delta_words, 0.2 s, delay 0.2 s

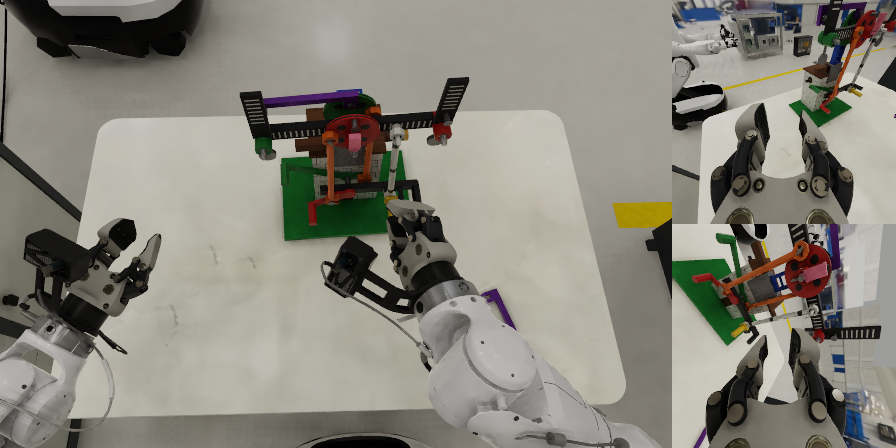R 85 608 274, -27 35 90, 32 -85 43, 27. L -269 637 256, 45 4 89, 89 0 -45, 40. Camera 897, 0 92 39, 100 0 0

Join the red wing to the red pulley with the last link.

R right 43 down 31 near 21 tipnear 10 cw 6 tipleft 7 open 1 L right 0 open 1
